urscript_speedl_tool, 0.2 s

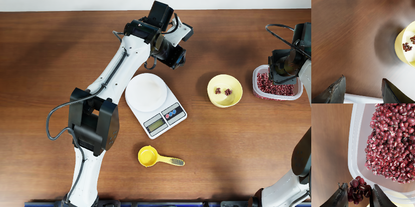R 365 784 404, 0 93 38, 2 38 -92, 20. L 63 768 434, 49 85 18, 70 -26 -66, 42. Camera 908, -1 94 34, 100 1 0

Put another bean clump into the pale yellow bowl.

speedl(in_tool([-0.040, -0.014, 0.016, -0.07, -0.07, -0.20]), a=5) # right
rq_move(205) # right
speedl(in_tool([0.000, 0.000, 0.000, 0.00, 0.00, 0.00]), a=5) # left
rq_move(143) # left
